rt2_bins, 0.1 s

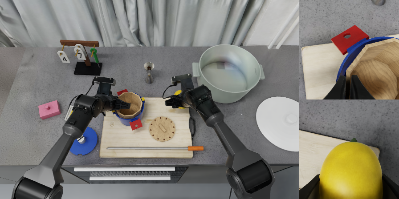R 424 -125 103, 43 9 -90, 21 -98 0, 59. L 406 141 128, 51 -20 -83, -23 -97 10, 4. Camera 3 -2 870, 48 1 -87, 0 -100 -1

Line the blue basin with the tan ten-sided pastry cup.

0 128 128 128 128 128 128 126 128 128 128 128 128 128 255
